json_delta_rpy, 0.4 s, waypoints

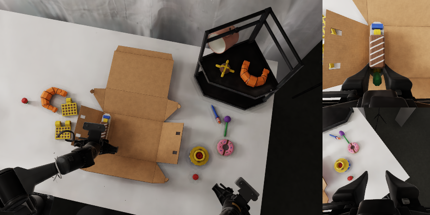R 182 -411 151, 38 -24 -89, -53 -85 0, 48. L 284 113 34, 39 1 -92, 4 -100 0, 34. Camera 122 -165 1272, 27 6 -96, 21 -98 0

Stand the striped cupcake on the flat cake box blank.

{"right": {"position": {"x": 5.1, "y": -6.2, "z": 10.7}, "rotation": {"roll": -1.6, "pitch": -2.8, "yaw": -1.4}, "grip": 0.49}, "left": {"position": {"x": 0.1, "y": -1.0, "z": -16.0}, "rotation": {"roll": 0.0, "pitch": -0.3, "yaw": 0.0}, "grip": 0.00}}
